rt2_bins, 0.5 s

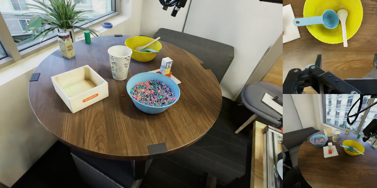R 698 -204 198, 17 21 -96, 75 -66 -1, 87. Camera 421 514 392, 33 -66 -67, -85 -52 10

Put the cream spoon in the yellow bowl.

1 128 128 128 128 128 128 0
